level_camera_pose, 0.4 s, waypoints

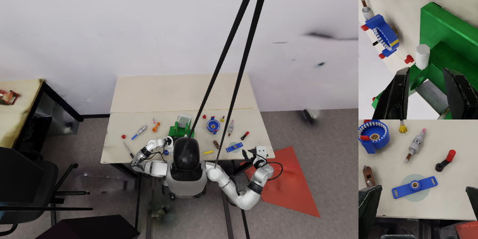R 404 909 301, -8 58 81, 100 0 9, 82. L -5 1013 417, 69 61 39, -70 70 12, 31. Camera 1119, -1 87 49, 100 1 0
R601727325492558581600500509082 L499753354569561539430570512031

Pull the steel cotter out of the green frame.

L506758357569562537430570513030
